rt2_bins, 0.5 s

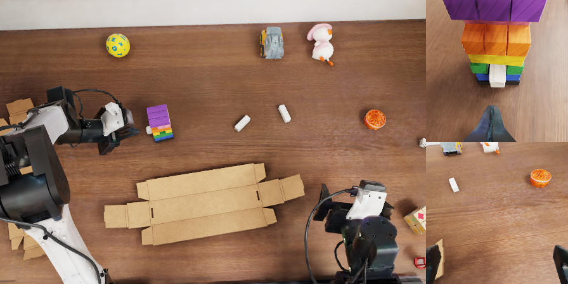R 212 -267 116, 88 -11 -47, -15 -99 -4, 100. L 405 217 34, 20 -78 -59, -97 -24 -2, 0. Camera 33 30 896, 37 -1 -93, -3 -100 0

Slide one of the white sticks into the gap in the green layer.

0 128 128 128 128 128 128 0 129 126 128 128 128 128 255
